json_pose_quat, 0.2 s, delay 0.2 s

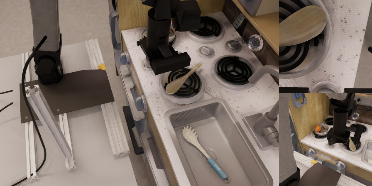R 293 -16 95, -1 -2 -100, -100 -5 1, 9. Camera 101 -533 675, 17 56 -81, 96 -29 0
{"arm": {"position": [0.293, -0.016, 0.095], "rotation": [0.009, 0.724, -0.690, 0.004], "gripper": 0.009}}

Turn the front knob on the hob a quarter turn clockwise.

{"arm": {"position": [0.294, -0.015, 0.095], "rotation": [-0.001, 0.717, -0.697, -0.001], "gripper": 0.034}}
